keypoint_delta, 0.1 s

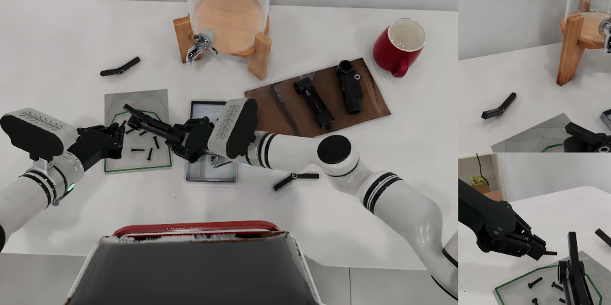R -100 737 258, -79 54 30, 41 8 91, 30. L -209 709 261, 33 66 67, 91 -4 -41, 7. Camera 796, 0 96 29, 100 0 0

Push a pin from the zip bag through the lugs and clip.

R500500500513503527488498473 L507500497493501502506500496
